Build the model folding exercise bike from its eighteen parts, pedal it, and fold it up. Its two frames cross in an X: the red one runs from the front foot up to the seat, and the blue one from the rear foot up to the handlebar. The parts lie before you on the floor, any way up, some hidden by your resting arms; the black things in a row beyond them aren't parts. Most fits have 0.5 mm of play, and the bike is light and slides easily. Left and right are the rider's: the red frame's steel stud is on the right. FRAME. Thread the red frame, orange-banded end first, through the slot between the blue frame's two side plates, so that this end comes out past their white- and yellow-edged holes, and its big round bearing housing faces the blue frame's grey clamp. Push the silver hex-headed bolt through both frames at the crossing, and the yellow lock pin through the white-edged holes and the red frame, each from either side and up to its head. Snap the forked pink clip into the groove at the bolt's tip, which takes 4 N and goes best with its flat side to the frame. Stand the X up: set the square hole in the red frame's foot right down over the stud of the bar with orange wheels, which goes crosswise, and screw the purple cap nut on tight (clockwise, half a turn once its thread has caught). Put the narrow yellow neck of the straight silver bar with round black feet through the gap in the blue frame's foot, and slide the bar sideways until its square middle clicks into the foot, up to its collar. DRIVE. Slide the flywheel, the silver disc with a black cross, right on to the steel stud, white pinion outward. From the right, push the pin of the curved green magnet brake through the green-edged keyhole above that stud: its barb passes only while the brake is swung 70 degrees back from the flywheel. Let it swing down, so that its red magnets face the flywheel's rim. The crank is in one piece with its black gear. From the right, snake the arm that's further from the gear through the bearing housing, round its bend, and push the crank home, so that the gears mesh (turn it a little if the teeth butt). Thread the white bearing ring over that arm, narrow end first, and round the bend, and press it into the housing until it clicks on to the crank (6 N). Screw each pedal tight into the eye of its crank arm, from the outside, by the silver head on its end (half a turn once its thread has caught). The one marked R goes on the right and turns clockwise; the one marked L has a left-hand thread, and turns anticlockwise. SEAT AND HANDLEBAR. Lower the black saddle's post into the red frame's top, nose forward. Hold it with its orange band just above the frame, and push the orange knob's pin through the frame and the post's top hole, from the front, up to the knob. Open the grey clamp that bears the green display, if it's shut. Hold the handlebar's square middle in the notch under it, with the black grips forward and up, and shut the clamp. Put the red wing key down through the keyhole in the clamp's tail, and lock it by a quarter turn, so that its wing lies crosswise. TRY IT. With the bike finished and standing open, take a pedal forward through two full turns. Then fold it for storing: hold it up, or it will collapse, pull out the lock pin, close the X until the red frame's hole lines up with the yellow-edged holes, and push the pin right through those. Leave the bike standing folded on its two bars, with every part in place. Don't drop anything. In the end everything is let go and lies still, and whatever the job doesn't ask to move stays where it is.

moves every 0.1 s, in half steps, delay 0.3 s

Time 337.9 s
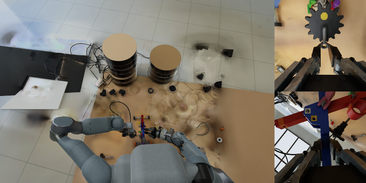C566 R507826308412540526504561421018e621762218 L480841301519598489503488401016e396713289

L521496504
L514498502
L511498502e522482526
L512496503e528474531
L509496506
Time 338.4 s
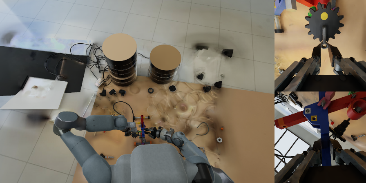C566 R507826308412540526504561421018e621762218 L485839301519598489502488401016e401710295

L507496502
L507500500500500497490e515478516
L507502500501500492490e514470515
L497504502501500492490
L493506500500498493490
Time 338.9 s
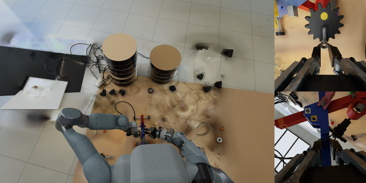C566 R507826308412540526504561421018e621762218 L489838302519597489503488401016e405707299

L494504502e502488503
L496502501e509488508
L497500502
hold
hold
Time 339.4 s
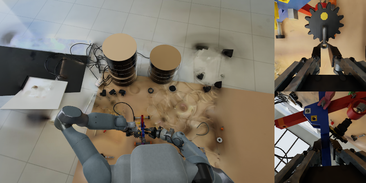C566 R507826308412540526504561421018e621762218 L489839301526596489503488401016e406703301

hold
L500504500500500497490
L498506501501500494490
L494510499501498492490
L493512498500498487490e490494493
L492514496499498486490e487498490
L486516501500496487490
